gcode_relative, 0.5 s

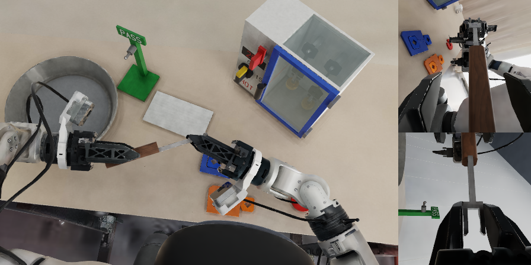R 251 75 155, 19 94 28, -33 -21 92, 19. L 208 168 155, 17 -97 -19, -32 -24 92, 61. Camera 72 32 681, 34 7 -94, 19 -98 0

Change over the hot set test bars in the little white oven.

T1 G91 G1 X0.3 Y-0.1 Z0.7 A0.0 B0.0 C0.0 S0.0
T2 G91 G1 X0.3 Y0.0 Z0.5 A-0.3 B0.1 C-0.1 S62.0
